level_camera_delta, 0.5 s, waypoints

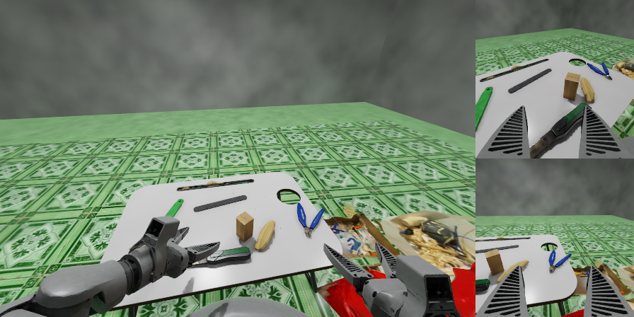R 287 438 305, 0 34 94, 100 -3 1, 119. L -112 496 381, 40 54 74, 88 -1 -47, 105. Base. Camera 634, 0 50 87, 100 0 0

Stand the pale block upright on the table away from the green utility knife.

R500500500500500500499 L593529564489540509499 B500500500
